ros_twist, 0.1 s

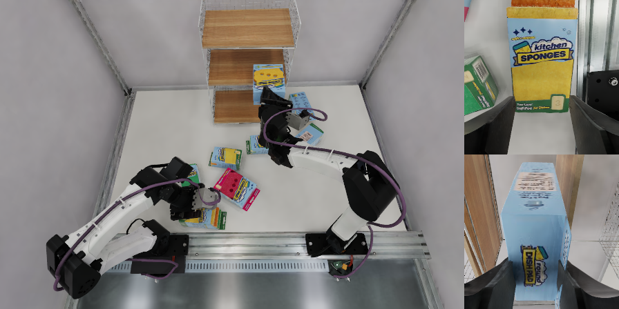R 429 -80 296, 97 -24 -1, -2 -2 -100, 37. L 101 187 112, -3 -41 -91, -100 7 0, 55. Camera -158 15 939, 49 3 -87, 0 -100 -4

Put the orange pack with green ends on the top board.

right_twist: {linear: {x: 0.117, y: 0.008, z: -0.019}, angular: {x: -0.05, y: 0.03, z: 0.03}}
right_gripper: {position: 0.000}
left_twist: {linear: {x: 0.002, y: 0.003, z: -0.025}, angular: {x: 0.00, y: 0.00, z: 0.00}}
left_gripper: {position: 0.086}
